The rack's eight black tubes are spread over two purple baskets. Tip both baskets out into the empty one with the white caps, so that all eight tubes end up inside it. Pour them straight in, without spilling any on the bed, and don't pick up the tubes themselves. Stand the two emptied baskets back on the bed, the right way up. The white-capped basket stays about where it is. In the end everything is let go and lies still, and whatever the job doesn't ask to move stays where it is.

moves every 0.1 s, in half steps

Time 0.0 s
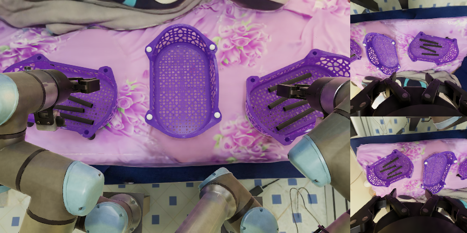C574 R578652314499589545400498502088 L433647316503587549400501504087

L492510510500496500494
L484518520498492501494
L466544546497484499487
L451560564494478499493
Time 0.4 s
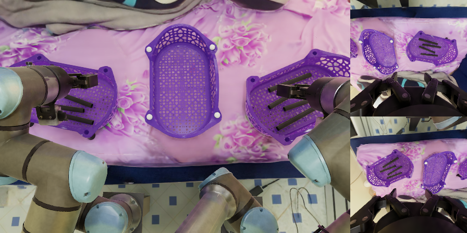C574 R578652314499589545400498502088 L429652321500588548400501498078

L434586585494468499487
L429594592493462500494
L422606599493456500488
L422606599492456498493
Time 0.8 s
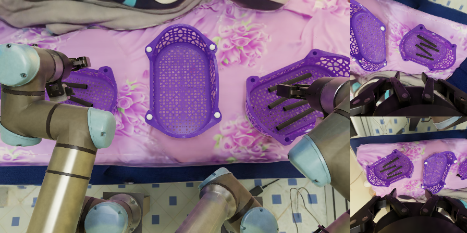C574 R578652314499589545400498502088 L417669338489590543403501475065

L421612598492452498487
L422612597490450499493
L424614591490446499487
L426616587490446499493
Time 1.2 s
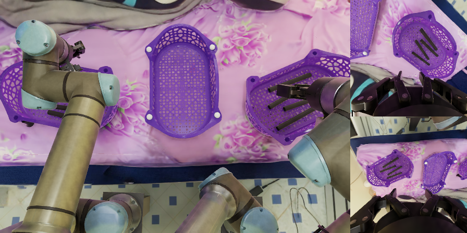C574 R578652314499589545400498502088 L403689355478592532416499446052

L431616577490444499487
L436612571490444499493
L444608556490444499492
L450604547490444499500
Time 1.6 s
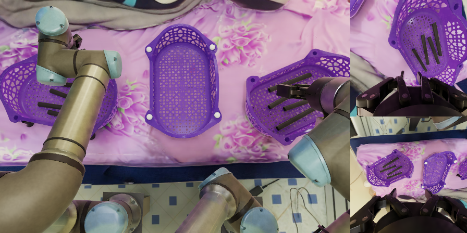C574 R578652314499589545400498502088 L392710367470594517440495420041

L459598532490444499500
L464594526490444499500
L474582512491450501500
L481570508493456500500
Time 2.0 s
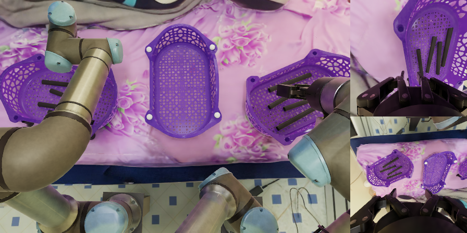C574 R578652314499589545400498502088 L386726371467594501469490405041

L488548500494470499500
L492534498496478498500
L496514498497490499500
L499506498
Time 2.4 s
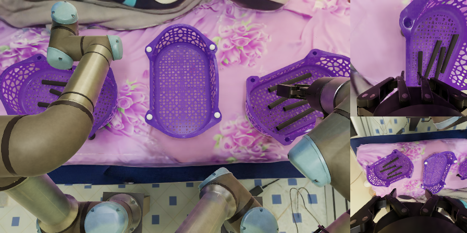C574 R578652314499589545400498502088 L385731371468594494481488403041

hold
hold
hold
L498514501
L496526501
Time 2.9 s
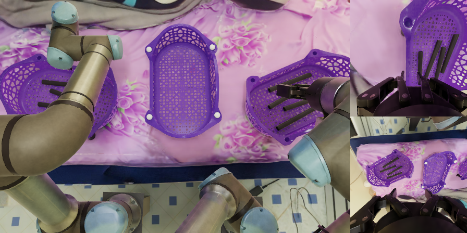C574 R578652314499589545400498502088 L385732371468594494481487403041

L492552498
L488568496
L487578494
L487574494
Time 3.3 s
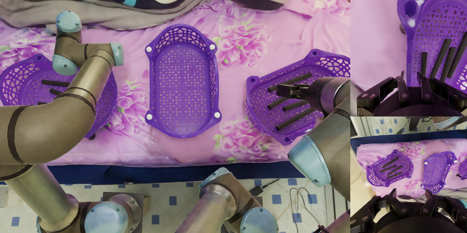C574 R578652314499589545400498502088 L383744371468594494481488403041

L489558495
L492544496
L495524496
L496516498
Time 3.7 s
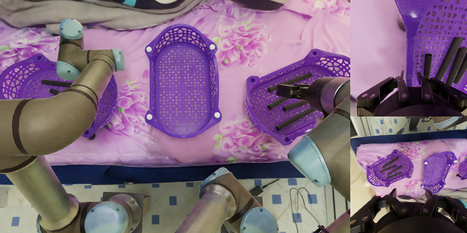C574 R578652314499589545400498502088 L382751370468594494481487403041

L497508499501500502460
L499506498501500502460
L499502498500500500461
L500500500500500500478
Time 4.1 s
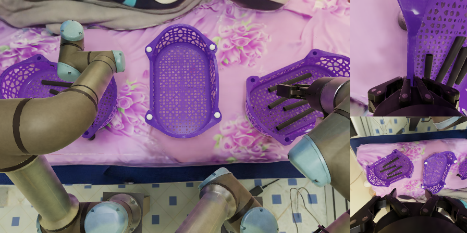C574 R578652314499589545400498502088 L381752370467594494482488403005

L500500500500500500495
L500500500500500500495
L500500500500500500495
hold
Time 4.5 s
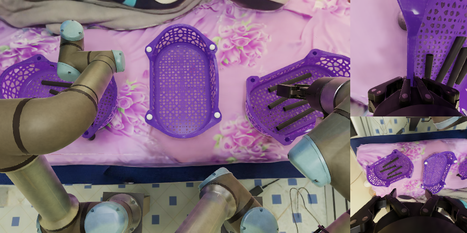C574 R578652314499589545400498502088 L381752370467594494482488403005

hold
L500484500
L502468499
L507432500506504498495
L514406503511506498495
L530378502520514494495
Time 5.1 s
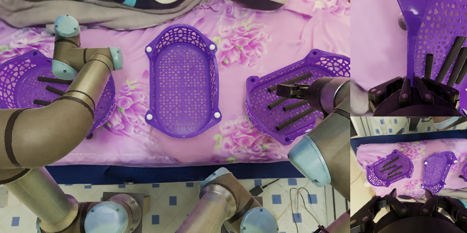C574 R578652314499589545400498502088 L383740370468595499479492403005

L542366499524518493495
L560362496531526489495
L571362499534528490495
L584370497534534487495
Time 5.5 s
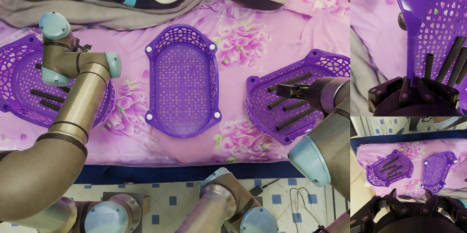C574 R578652314499589545400498502088 L393716369475595521464512407005

L592372497534534487495
L602382495532536484495
L609386495531536482495
L615394493528538481495
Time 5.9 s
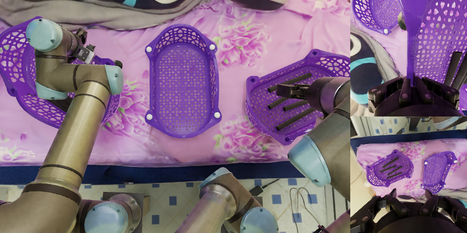C574 R578652314499589545400498502088 L412695368492590543448533422005

L620398493526538481495
L627406493523538480495
L632412492522536478495
L635420490520536480495
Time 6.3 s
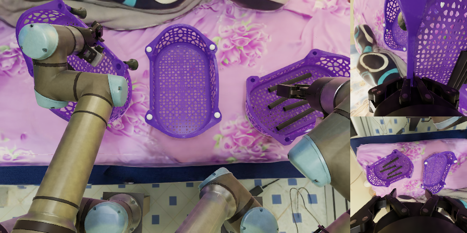C574 R578652314499589545400498502088 L434678367515582555437551441005

L638424488519534478495
L643434487517534479495
L645438488516532477495
L648448489515530478495
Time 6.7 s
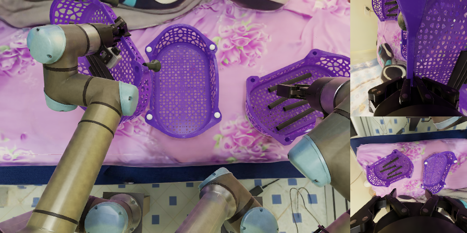C574 R578652314499589545400498502088 L460667365537573558435565461005

L650450487513528477495
L652460486512526475495
L652464486511526476495
L654472487509524477495
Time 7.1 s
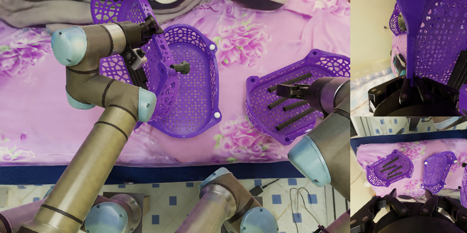C574 R578652314499589545400498502088 L487659363556561555440576476005

L654474487509524477495
L653478488508522476495
L650482487506520477495
L635488487504516481495
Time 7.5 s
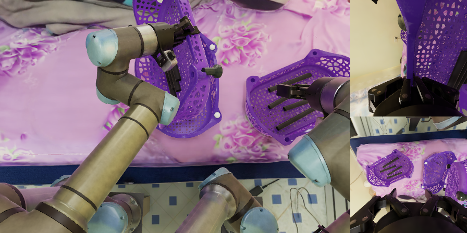C574 R578652314499589545400498502088 L514656361571550549449585487005

L622490489505514482495
L585494492503510486495
L562494495503508491495
L527496497
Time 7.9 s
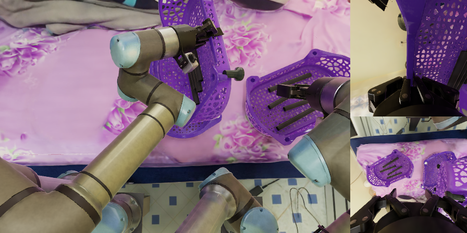C574 R578652314499589545400498502088 L529656360577544546455589492005

L513496498
hold
hold
L500498500499500496495
L499500498502500492495
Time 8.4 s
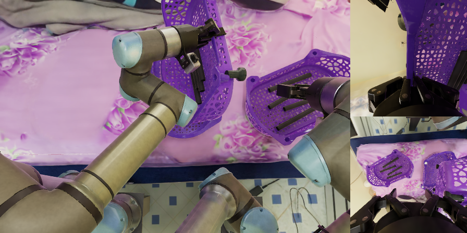C574 R578652314499589545400498502088 L530655359578542546456590492005

L494506499502500484495
L492512498505500478495
L484514498505500471495
L478514495505500468495
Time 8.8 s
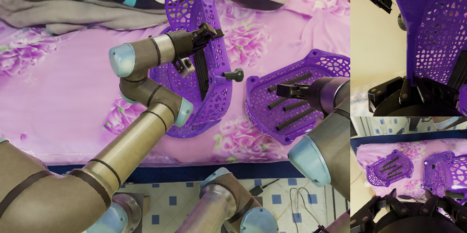C574 R578652314499589545400498502088 L528657359584529547470595495005

L468514495504500466495
L463514495505500468495
L458514494505500468495
L454512492505500468495
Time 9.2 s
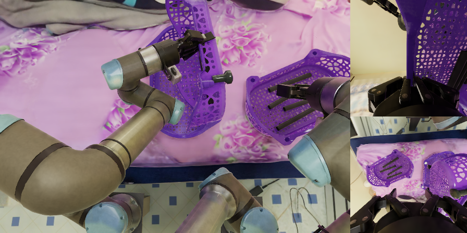C574 R578652314499589545400498502088 L522659358588509547490600499005

L447512489504500466495
L443512490506500465495
L443510490505500468495
L444508491506500472495
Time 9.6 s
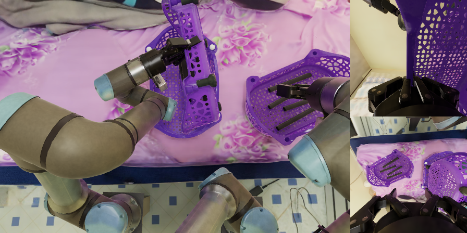C574 R578652314499589545400498502088 L512660356588489547511599502005

L458502494504500481495
L469502497503500486495
L487502499500500493495
L494502502
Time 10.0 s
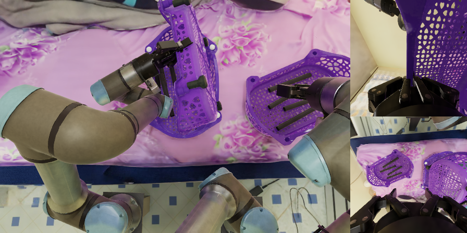C574 R578652314499589545400498502088 L507661355586481547519598504005

hold
hold
hold
hold
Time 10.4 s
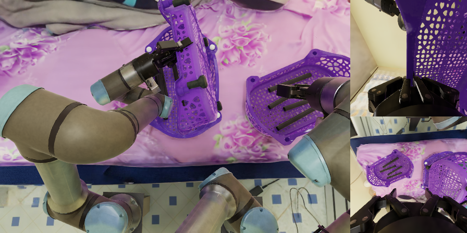C574 R578652314499589545400498502088 L507661355586481547519598504005

hold
hold
hold
L508494497499500506495
L515488497498500511495
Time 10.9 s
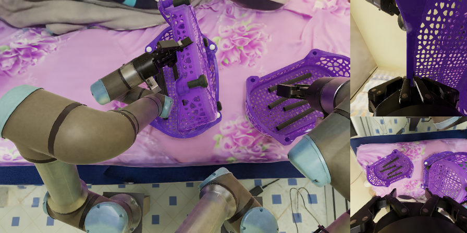C574 R578652314499589545400498502088 L507660355587483547518598503005

L524476493495498525495
L527472494493498533495
L511470495492496546495
L493476500493496550495
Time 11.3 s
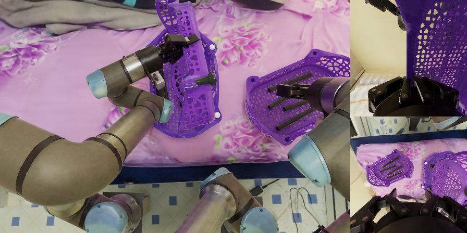C574 R578652314499589545400498502088 L511656355587505549495600498005

L447490504490490557495
L416504507488486558495
L375524513485480558495
L357534515485478553495
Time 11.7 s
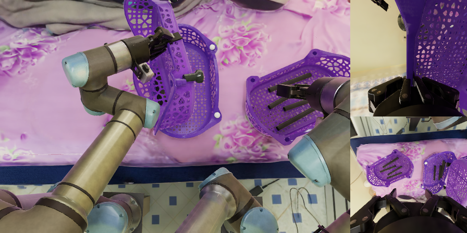C574 R578652314499589545400498502088 L495658357574539555461591487005

L345546519483474547495
L345548519484472544495
L347554519483470540495
L347556519484468537495
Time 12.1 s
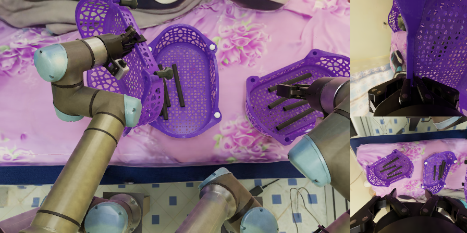C574 R578652314499589545400498502088 L466668361549563560442575469005

L351564517482466534495
L351566517479464533495
L354570515478462532495
L355574516477460530495
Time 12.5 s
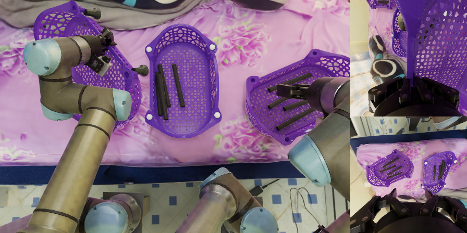C574 R578652314499589545400498502088 L440680364521578558438557446005

L357580515474458526495
L360582516473458525495
L365590513469458523495
L367594513469458523495
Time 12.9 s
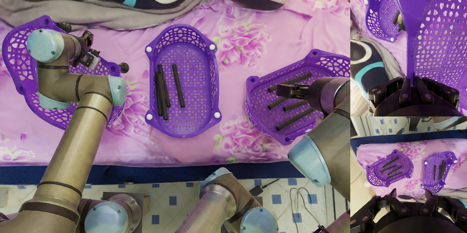C574 R578652314499589545400498502088 L414696366493589545448536422005

L373604512466460520495
L381608512466460518495
L393620508462464515495
L402628507462466515495
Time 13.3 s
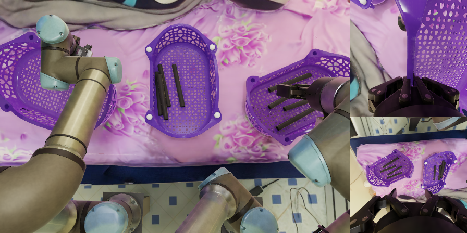C574 R578652314499589545400498502088 L393716368475595521466512406005

L421640504463472513495
L434646505466474510495
L458636501473482506495
L472622502481488503495
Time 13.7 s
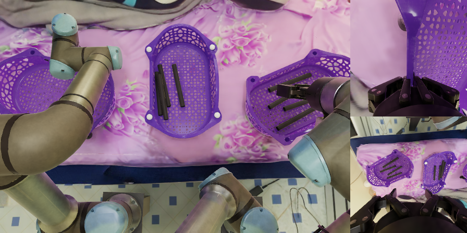C574 R578652314499589545400498502088 L382741369468595497480491402005

L489584498489496502495
L496556501
L500524500
L502518499
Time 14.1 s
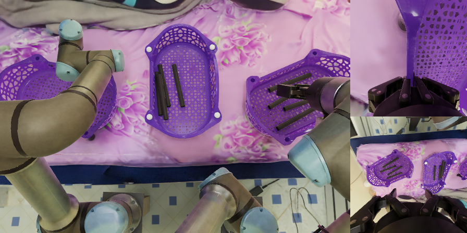C574 R578652314499589545400498502088 L381751369467594494482488402005

L502508499
L502506499
hold
hold
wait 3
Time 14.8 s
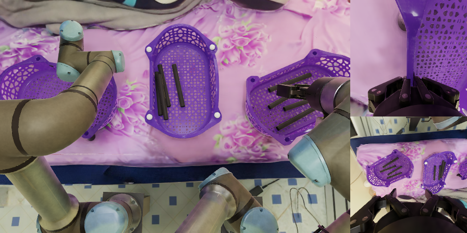C574 R578652314499589545400498502088 L381752369467594494482487402005

R505510511500504500493 L500498500500500500535
R509518521500506500493 L500496500500500500535
R517544548499514498486 L503486501500500500535
R526562564501518497492 L504474502500500500521
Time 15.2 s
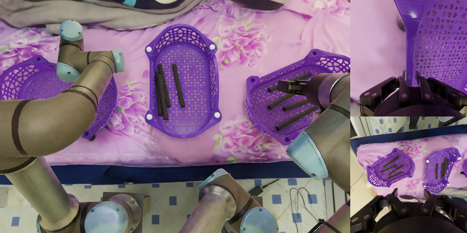C574 R580656320502589545400499507077 L382751369467594494482487403036

R535586589499526496485 L507446507500500500508
R539594596499530496492 L508428509
R540606605498536497486 L512406511
R544610603499538496493 L512400511
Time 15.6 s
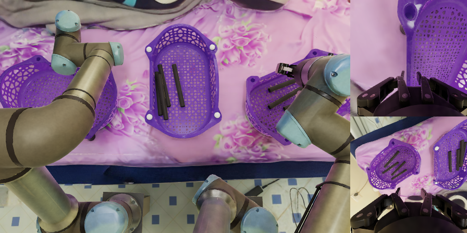C574 R587673337514589544404502526063 L383738370467594493482487403040

R544614600498540494486 L513400513
R545616597498540494492 L512408511
R543620591498544494486 L510432508
R545620590500546493492 L506450506
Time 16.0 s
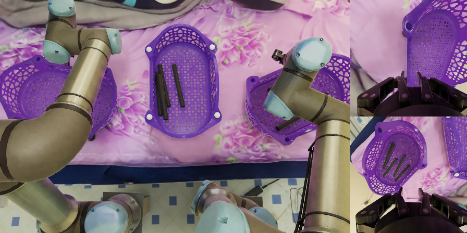C574 R595694355528588537414506551048 L385724372467594493482487403040

R543622580500550493488 L502476503
R544624574500552493494 L502486503
R540620557500552493495
R536614548499552491500
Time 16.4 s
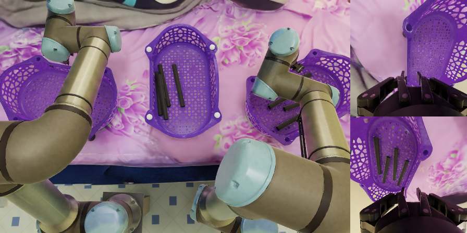C574 R603716367543587526435510575039 L385722372467594493482487403040

R529598529498546494500
R524586518498542494500
R516558506499528496500
R509542503499520496500
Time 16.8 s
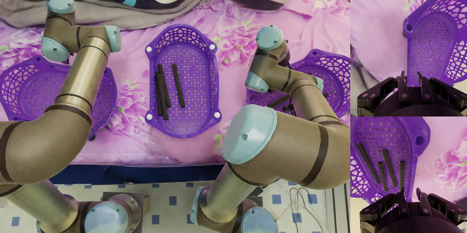C574 R607731370550585514455512588039 L385721372467594494482487403040

R504516499500508500500
R501508502
hold
hold
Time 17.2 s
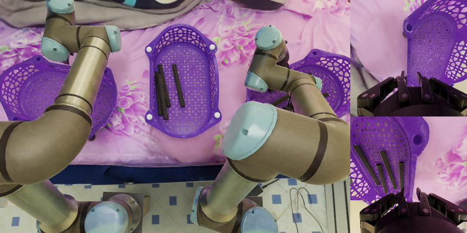C574 R607732370551585513457512590039 L386721372467594494482487403040

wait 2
R504510499
R507522500
R513550501501502497500
R516568499
R518576498
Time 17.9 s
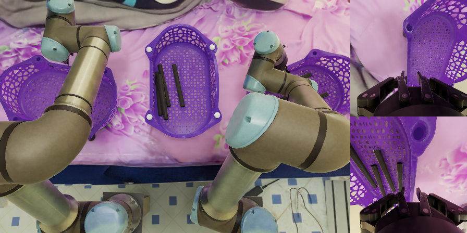C574 R609741371552585513458512590039 L386721372467594494482487403040

R517572496
R512558497
R509546496
R506526498
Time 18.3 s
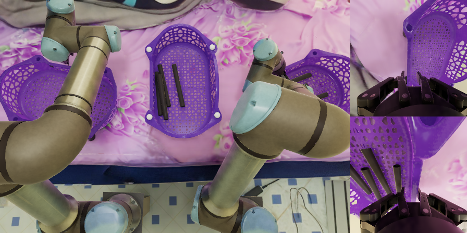C574 R612750370552585513458512590039 L386721372467594494482487403040

R503516498
R502506499500500500460
R502506499500500500460
R501506497500500500461
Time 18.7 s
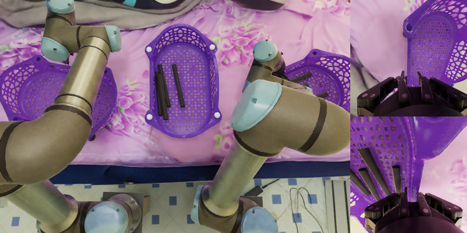C574 R612751371552585513458512590015 L386721372467594494482487403040

R501504497498500501476
R501502497498500501493
R501502497498500501495
R501502497500500500495
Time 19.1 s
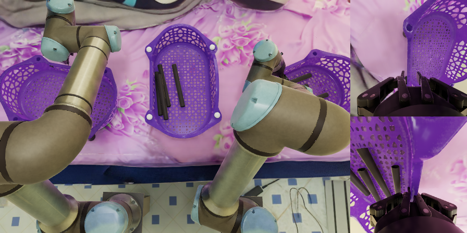C574 R612751370552585512458512590005 L386721372467594494482487403040

R501502497500500500495
R498488497
R498476497501498502495
R491436497505496504495
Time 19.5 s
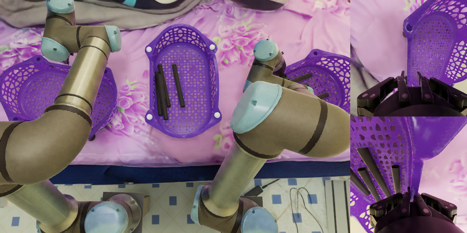C574 R612749370551585513457512590005 L386721372467594494482487403040

R487408499509494506495
R473374499518488510495
R462364496522482512495
R442356495530476516495
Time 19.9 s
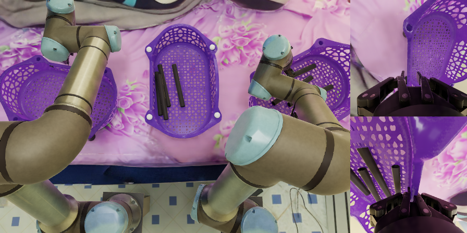C574 R606727370544586527450499586005 L386721372467594494482487403040

R432356495531472518495
R416364493532468522495
R408368491530466523495
R397378489528466525495
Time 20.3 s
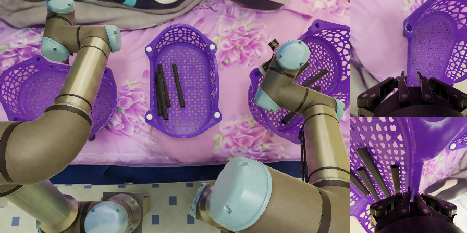C574 R591703369524583550436475573005 L386721372467594494482487403040

R392384489528466525495
R384392488524464525495
R381396487522464526495
R372404484519464526495
